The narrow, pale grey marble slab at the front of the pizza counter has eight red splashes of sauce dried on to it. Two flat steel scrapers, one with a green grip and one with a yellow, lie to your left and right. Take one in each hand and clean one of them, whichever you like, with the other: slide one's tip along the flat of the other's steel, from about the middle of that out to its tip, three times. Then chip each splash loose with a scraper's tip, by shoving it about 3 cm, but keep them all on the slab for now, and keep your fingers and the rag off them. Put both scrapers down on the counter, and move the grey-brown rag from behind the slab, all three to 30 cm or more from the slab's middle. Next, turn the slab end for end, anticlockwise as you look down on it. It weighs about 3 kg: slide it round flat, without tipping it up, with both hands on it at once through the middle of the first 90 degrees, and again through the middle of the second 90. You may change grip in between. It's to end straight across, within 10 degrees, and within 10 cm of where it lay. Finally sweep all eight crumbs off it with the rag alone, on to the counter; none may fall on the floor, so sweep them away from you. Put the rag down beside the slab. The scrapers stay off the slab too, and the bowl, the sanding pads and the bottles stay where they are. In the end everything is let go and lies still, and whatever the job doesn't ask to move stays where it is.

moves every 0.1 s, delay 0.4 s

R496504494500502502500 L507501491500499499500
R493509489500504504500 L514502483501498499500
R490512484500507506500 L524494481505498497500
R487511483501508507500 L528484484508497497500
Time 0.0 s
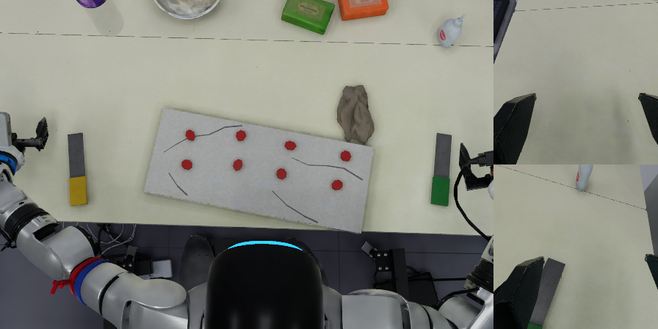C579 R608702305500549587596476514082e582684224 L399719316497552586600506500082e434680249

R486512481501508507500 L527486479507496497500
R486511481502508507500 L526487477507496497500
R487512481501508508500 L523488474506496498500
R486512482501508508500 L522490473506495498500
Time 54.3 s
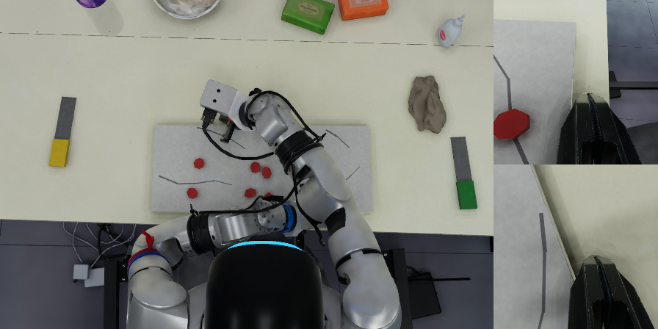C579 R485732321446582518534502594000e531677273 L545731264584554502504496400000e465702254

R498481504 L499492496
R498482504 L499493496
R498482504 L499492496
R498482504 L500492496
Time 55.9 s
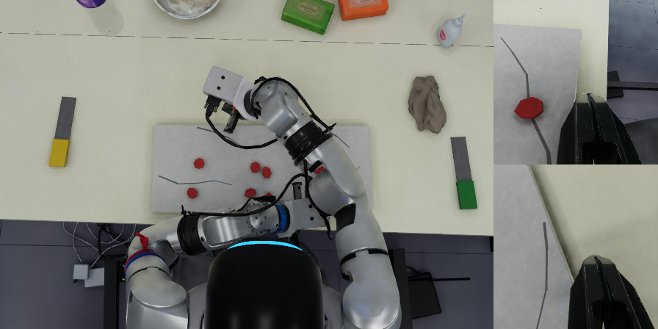C579 R487721322445582518535503594000e535674275 L541725264583555506509497400000e463701254

hold
hold
R513500501501505500500 L488499500
R525500501502509501500 L476498501500499499500
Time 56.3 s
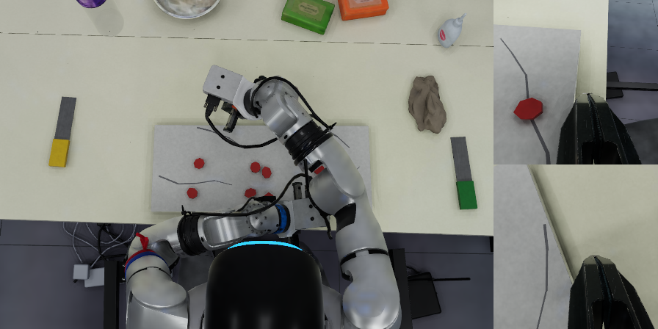C579 R487721323445582518535503594000e536674275 L541725264583555506509497400000e463701254

R532497500503512502500 L466496501
R531494499504512503500 L465492500501499496500
R532493500504512503500 L464490501502499495500
R521493501503509502500 L475490501502500495500
R522493501503509502500 L476489502502501495500
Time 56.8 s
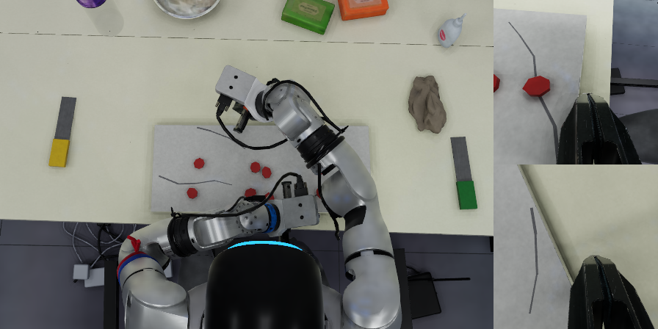C579 R494722323447582523542502591000e542677274 L535726265583556507511497401000e458700252

R529495502503511502500 L470491502501500496500
R537496502504514503500 L461493502501499497500
R524495502503510503500 L475492502501500496500
R525494502503510503500 L475491504502500496500
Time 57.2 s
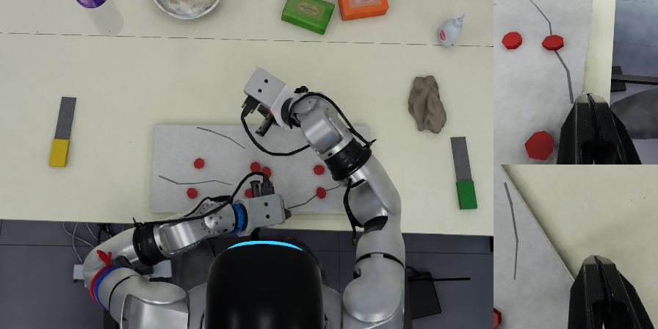C579 R505721323449580533554500584000e552682270 L523725266584553509512497401000e445696246

R531495503503512502500 L468493505502499497500
R538496503504514502500 L458495505501498498500
R526495503504510502500 L472492506502499497500
R527495504504510502540 L471493510502495497540
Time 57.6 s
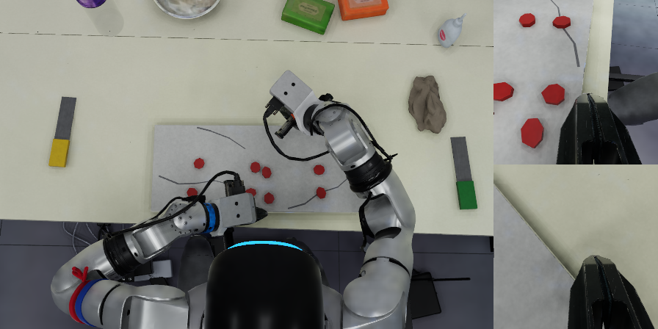C579 R516720323453578542565499576000e559685266 L512723266586551509513496401000e436689239

R532497504503512502540 L466494512502492499540
R540498504503515502540 L458496514501490500540
R529497503503511502540 L470494513502493500540
R529497504503511502538 L470494514502491500537
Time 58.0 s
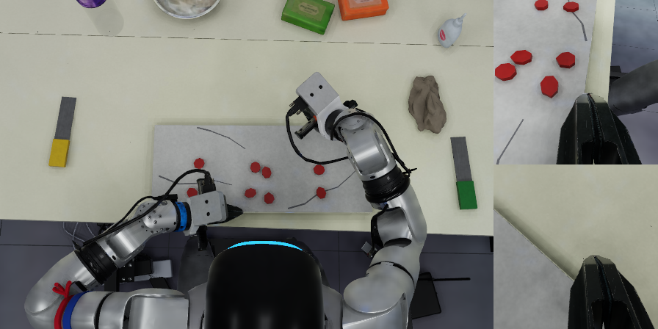C579 R527719324458575550575498566005e564688261 L501722267587549511515496401005e430681233

R533498505504512502523 L465495515501488501521
R540499505504514502508 L458496518501486502506
R530499504503511502500 L468495517502489501500
R531499504503511501500 L467495517502489501500
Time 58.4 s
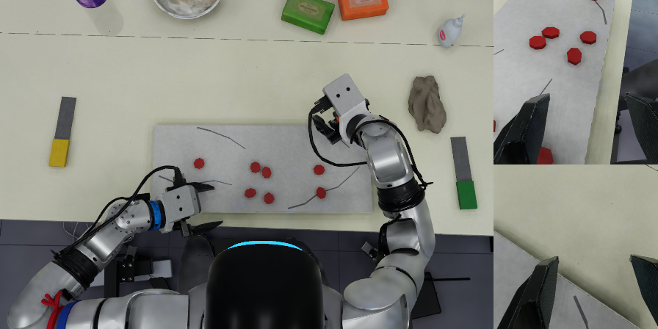C579 R538719324464574557583498555058e567689257 L491721270586548519524495403060e428675230

R535501504503512501500 L463496516501488502500
R542501504503515502500 L456496518500486503500
R533500503502511501500 L467495515501490502500
R533500503503511501500 L466495515501489502500
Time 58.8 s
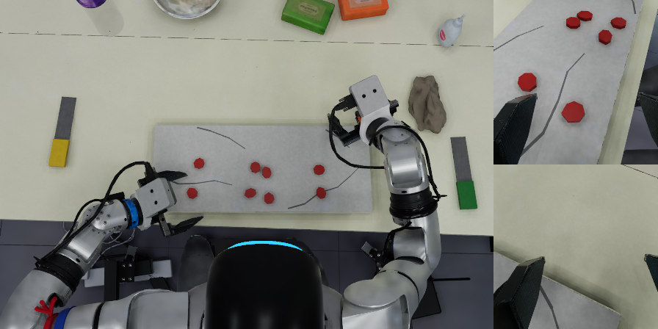C579 R550719326471570565590498543081e570690253 L480720275582549531538495408080e427670227

R537501502503513501500 L462496516501488502500
R543502502503515501500 L455496517500486503500
R534501502502511500500 L465495514501489503500
R534501502502511500500 L465495513500489502500
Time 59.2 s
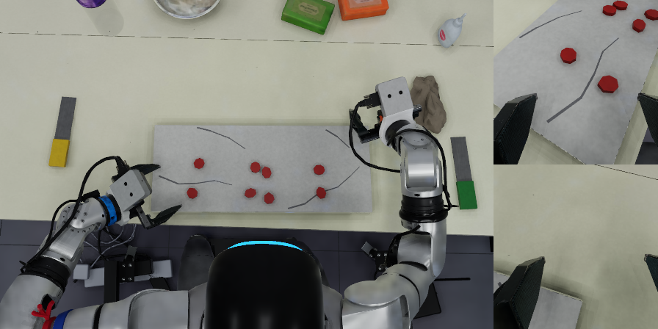C579 R562719327479568570595499530081e571690250 L469720280576550542551495414080e427667226

R534502501502512500500 L465495514500489502500e500503500
R535501501502512501500 L463496515500488503500e500504501
R531501500502510500500 L467497511500490503500
R526502500501508500500 L473497509500492503500
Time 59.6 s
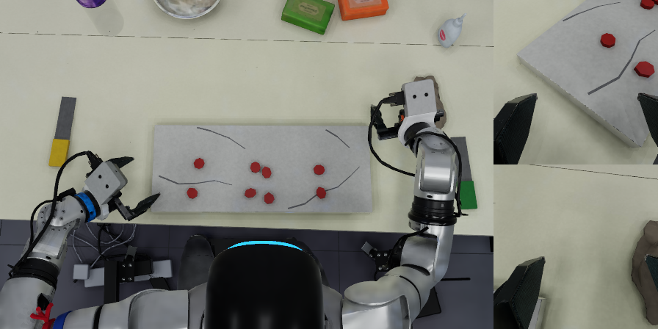C579 R572719327486565574598501518081e572690249 L459720284569551550561495421080e427666225

R522500500501507499500 L477497508500493502500
R520501500501506499500 L480496507500494502500
R518500499501505498500 L483497506500495502500
R516500500501505498500 L484498504500496502500
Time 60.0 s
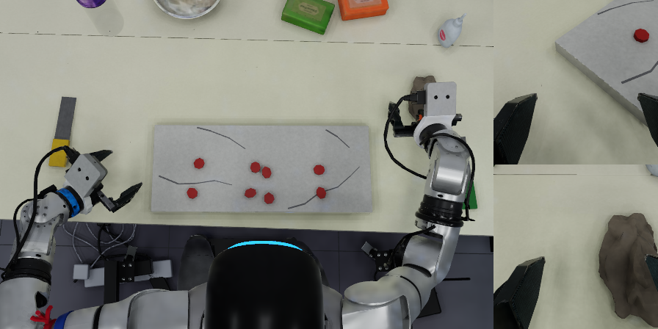C579 R583719328494563577600503505081e573690248 L449719289562552558570495429080e427668225

R515499499500505498500 L485497505500496501500
R514500499500504498500 L485498503500496501500
R514500499500504498500 L486498504500496502500
R512500499500503498500 L488498503500497502500
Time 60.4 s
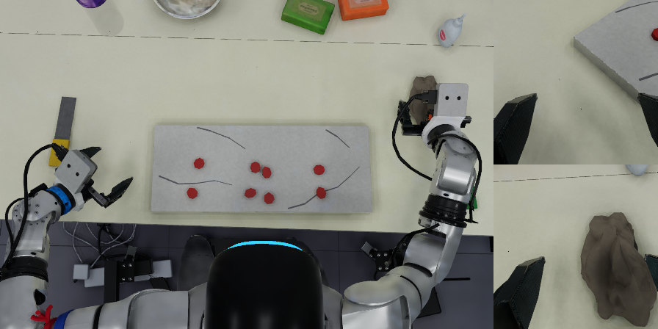C579 R587720328498562578600505499081e573689249 L445719291559553561574496433080e427668226

R509499499 L491498502
R507500499 L492498501
R506499499 L493498501
R506500498 L493498501
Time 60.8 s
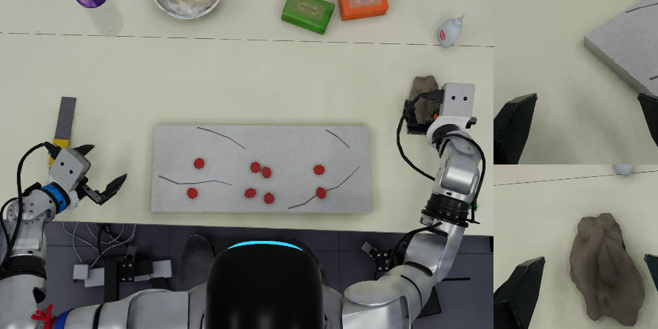C579 R591720328501562578600505495081e573689249 L442718292557553563576496435080e427669226

R506500498 L494498501
R504500498 L496498501
R502500499 L497498501
R502500499 L497498501
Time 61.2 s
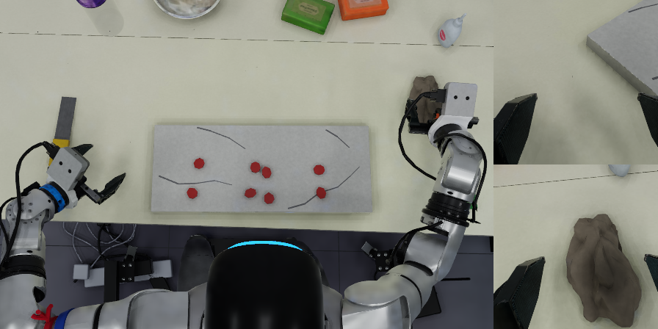C579 R592720328502562578600505494081e573689249 L442718293556553564577496436080e427669227

L498498501
hold
hold
hold
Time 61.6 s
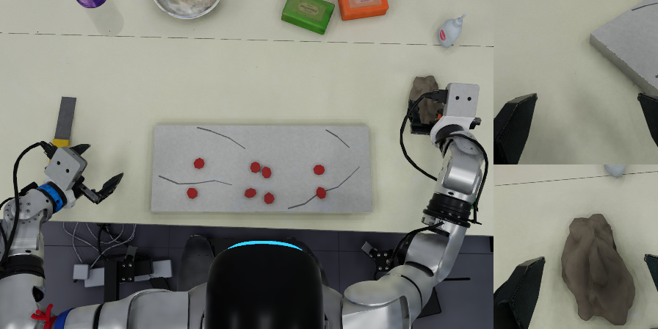C579 R593719328503562578600503494081e574689249 L441718293555554564577497436080e427669227

hold
R501507504
R502513507500501500500
R501515509
R498511506
R499509505500500500500
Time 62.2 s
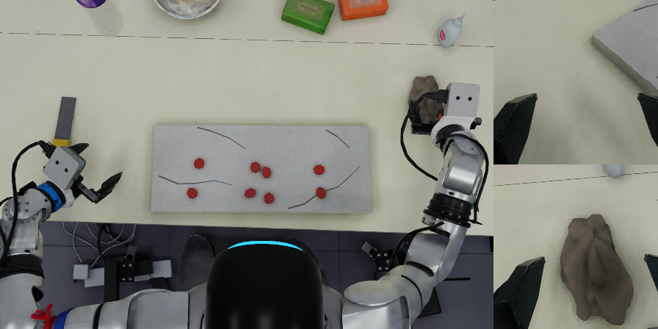C579 R593719328504562578600503493081e573688249 L440718293555554564577497436080e427669227

R498508505
R498508506
R498508506500500500500
R498508506
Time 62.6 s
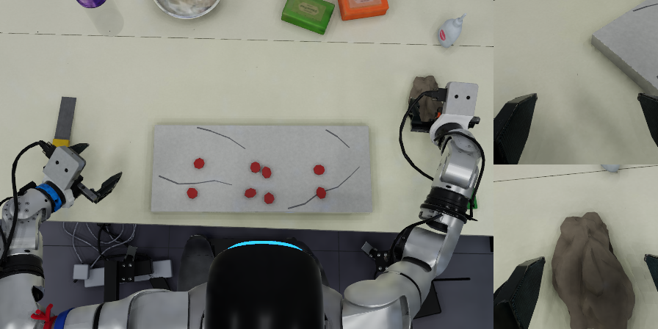C579 R595723330505562578600502491081e572688252 L440718293555554564577497436080e427669227

R498508505
R498506504
R496504503500499500460
R495501502500499500460
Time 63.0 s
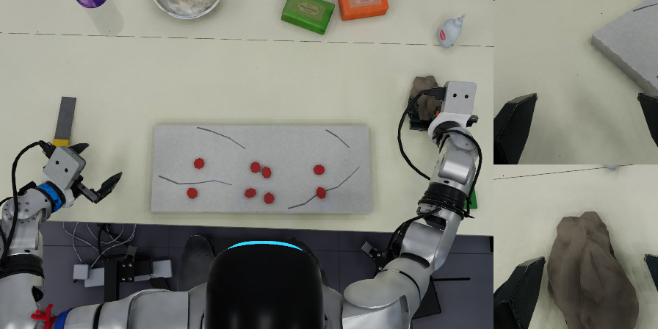C579 R595726332506562578599503490081e571688254 L440718293555554564577497436080e427669227

R495500502500499500460
R496500502500499500460
R496500502500499500460
R497500502500499500460
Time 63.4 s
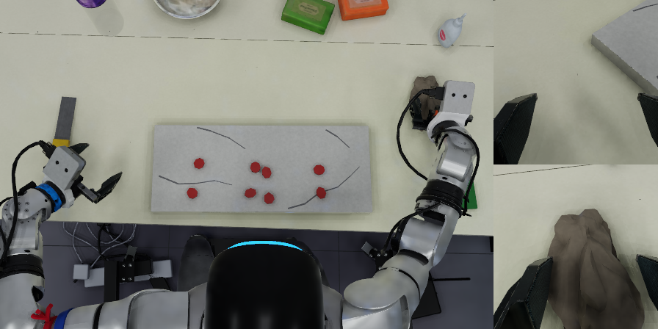C579 R596728332507562578599502490060e571687255 L440718293555554564577497436080e427669227

R498500501500500500460
hold
hold
hold
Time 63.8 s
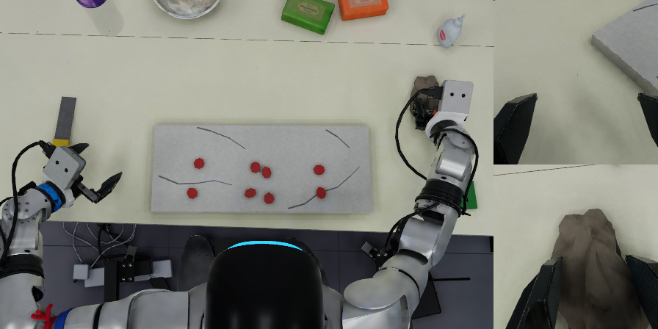C579 R595728332506562578600502490051e571687255 L440718293555554564577497436080e427669227

hold
R498492497500497500490
R495483493500493500490
R486474487500488500490
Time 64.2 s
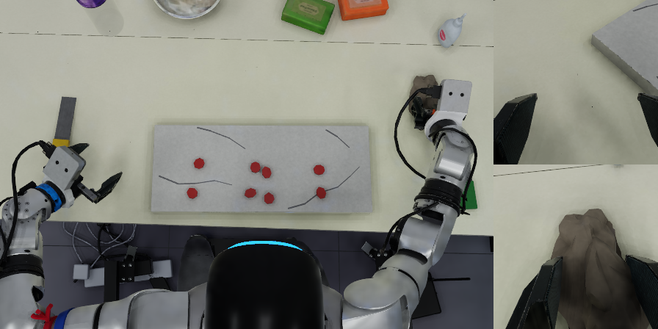C579 R595728333506562578600502490051e571687255 L440718293555554564577497436080e427669227

R475469484501485501490
R465477482501485502490
R461486482502487502490
R461492483502489502490
R473493489502492501490
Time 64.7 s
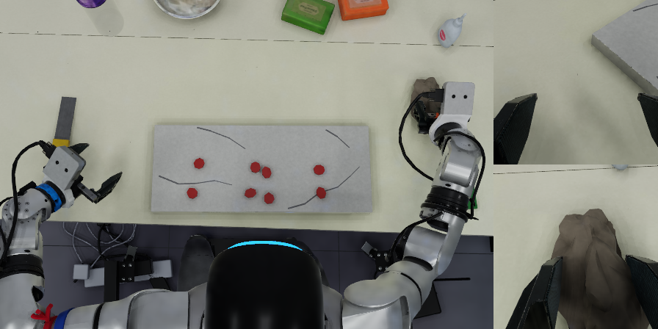C579 R594724330502563578600501496051e573688252 L440718293555554564577497436080e427669227

R474494489502493501490
R471496485501492501490
R464497481501491501490
R474497487501493500490
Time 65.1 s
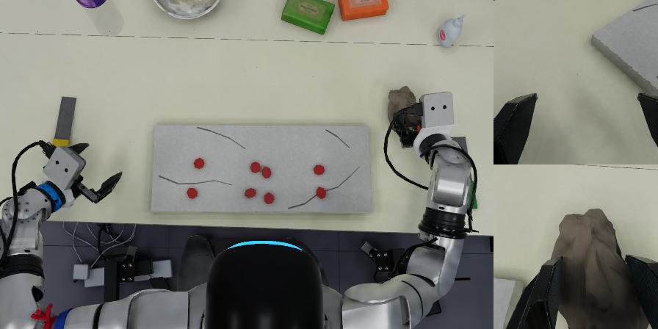C579 R578719323487563577599502515050e574691243 L440718293555554564577497436080e427669227

R473498487501493501490
R471499485500492500490
R464499480500490501490
R474499485500493501490
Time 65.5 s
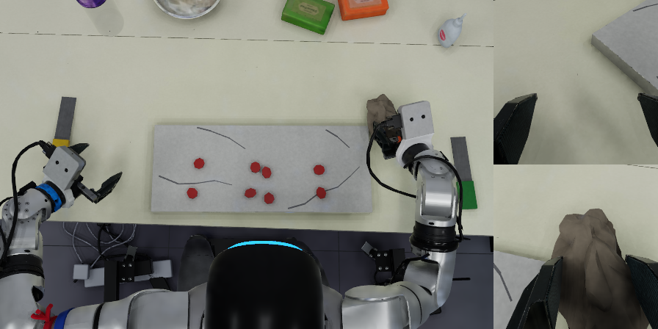C579 R567718318479562576597502525050e573693239 L440718293555554564577497436080e427669227

R473499485500493501490
R470500484500492500490
R463501480499490500490
R473501485499493500490
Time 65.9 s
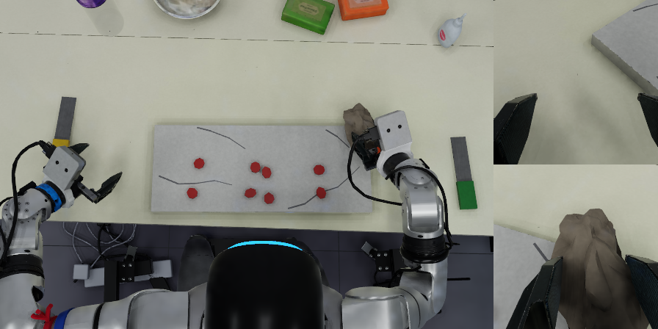C579 R557718314472562574594502534050e572695236 L440718293555554564577497436080e427669227

R473501484499493501490
R470502482499492501490
R464502479499490501490
R473502484499492500490
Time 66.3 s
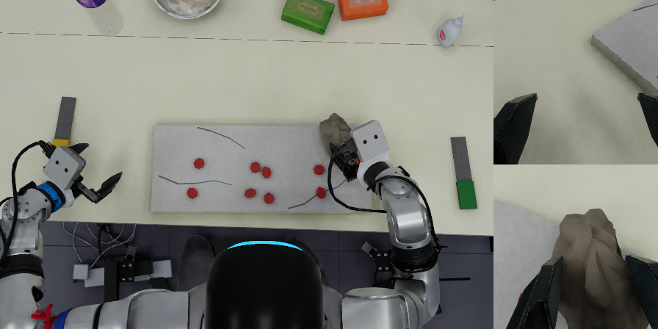C579 R544717309464561570590502545050e570697234 L440718293555554564577497436080e427669227

R473502483499492500490
R469503482499491501490
R462502479499490501490
R472502484499493501490
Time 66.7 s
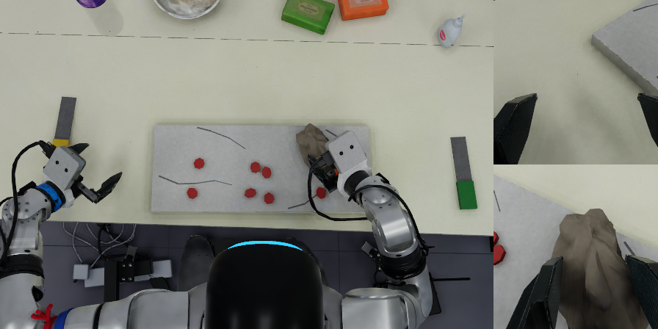C579 R533717303457561566584502553050e568699234 L440718293555554564577497436080e427669227

R472502484499492500490
R470502482499491500490
R463502479499490500490
R473502483499493500490
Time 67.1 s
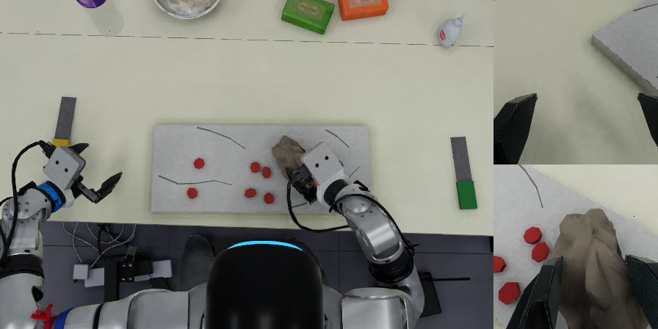C579 R522717298450561561578502562050e565701234 L440718293555554564577497436080e427669227

R473503484499493499490e493502507
R470503483499492499490e491502509
R460503476497488501490
R472504481497492501490
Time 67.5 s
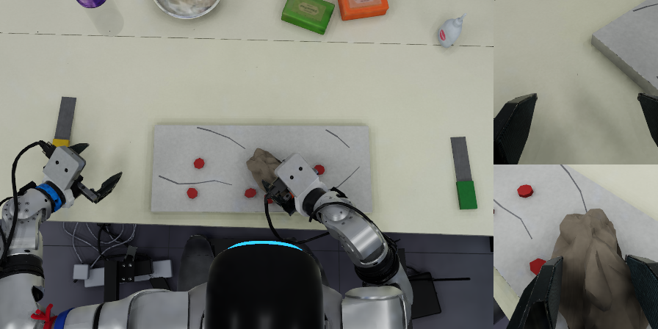C579 R510716292443561555571503571050e561702237 L440718293555554564577497436080e427669227

R472504481498492500490
R468503480498491500490
R462503478498489500490
R474505483498493499490e487500508
